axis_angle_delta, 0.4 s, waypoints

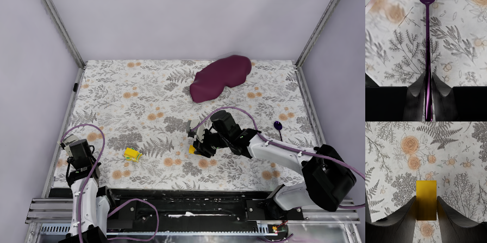R 212 -20 106, 16 76 -63, 98 -21 1, 25. L 167 417 45, 49 50 -71, 69 -72 -3, 8. Camera -175 25 969, 51 1 -86, 0 -100 -1

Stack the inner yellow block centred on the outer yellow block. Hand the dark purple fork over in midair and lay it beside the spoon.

right position: 0.9 13.2 1.5; rotation: -0.18 0.16 -0.97 8.1; gripper: 0.0
left position: 3.2 0.2 6.5; rotation: 0.02 -0.15 -0.99 29.4; gripper: 0.0
